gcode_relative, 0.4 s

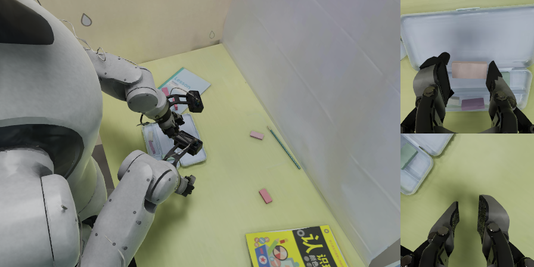R 257 -62 85, 38 27 -88, 57 -82 -1, 23. L 304 121 56, 35 -2 -94, -14 -99 -3, 43. Camera 149 -425 859, 23 53 -82, 92 -39 0

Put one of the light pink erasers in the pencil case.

T1 G91 G1 X0.0 Y0.0 Z0.0 A0.0 B0.0 C0.0 S21.5
T2 G91 G1 X-22.1 Y2.9 Z-7.8 A0.1 B-0.1 C3.3 S28.4
